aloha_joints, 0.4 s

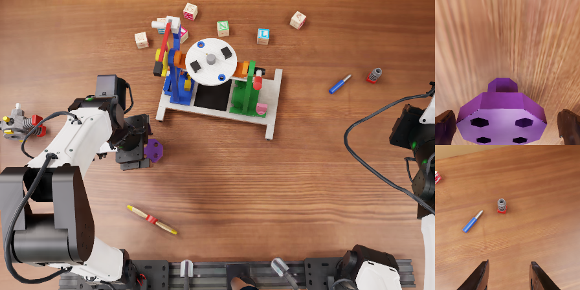R joints -18 55 48 -32 -1 0, 298 -341 237, 76 -23 -61, -29 -96 0, 31. L joints 0 100 58 -47 14 -93, 293 208 41, 3 -26 -96, 100 4 2, 79. Camera 37 35 886, 30 0 -95, -1 -100 -1
[-0.002, 1.739, 1.006, -0.815, 0.252, -1.621, 0.83, -0.307, 0.951, 0.844, -0.551, -0.010, -0.005, 0.32]

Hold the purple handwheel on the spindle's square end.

[-0.022, 1.756, 1.004, -0.813, 0.243, -1.623, 0.85, -0.307, 0.951, 0.844, -0.551, -0.010, -0.005, 0.32]
